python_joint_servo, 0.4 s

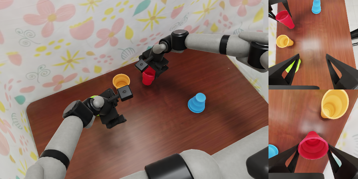R joints -58 24 -67 -68 -3 11 -63, 519 -75 105, -3 25 -97, 96 28 5, 76. L joints -60 72 -74 -113 23 7 -51, 371 142 188, -3 -54 -84, -100 10 -3, 81. Camera 24 261 969, 45 -23 -87, -46 -89 0
right.servo_j([-1.009, 0.425, -1.164, -1.191, -0.051, 0.185, -1.092])
right.gripper.move(0.076)
left.servo_j([-1.043, 1.255, -1.286, -1.972, 0.405, 0.127, -0.883])
left.gripper.move(0.081)

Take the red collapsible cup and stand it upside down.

right.servo_j([-0.937, 0.587, -1.095, -1.356, 0.193, 0.082, -1.034])
right.gripper.move(0.070)
left.servo_j([-0.881, 1.231, -1.194, -1.817, 0.547, -0.150, -0.902])
